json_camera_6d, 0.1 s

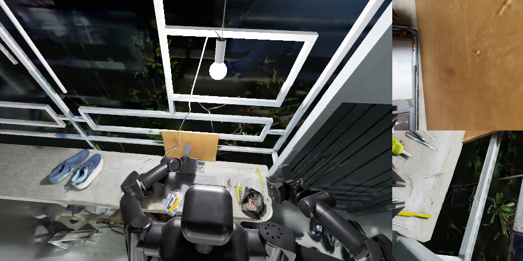R 432 285 1035, -20 -9 98, 96 -22 17, 17. L -56 243 1315, 10 11 99, 98 14 -11, 102. Camera 1199, 0 -62 -79
{"right": {"position": [0.432, 0.285, 1.035], "rotation": [-0.202, -0.971, -0.129, 0.960, -0.222, 0.172], "gripper": 0.017}, "left": {"position": [-0.056, 0.243, 1.315], "rotation": [0.148, -0.984, 0.099, 0.984, 0.136, -0.115], "gripper": 0.102}}

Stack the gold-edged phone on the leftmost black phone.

{"right": {"position": [0.432, 0.285, 1.036], "rotation": [-0.202, -0.971, -0.129, 0.960, -0.223, 0.172], "gripper": 0.017}, "left": {"position": [-0.057, 0.237, 1.306], "rotation": [0.150, -0.983, 0.103, 0.984, 0.138, -0.111], "gripper": 0.103}}
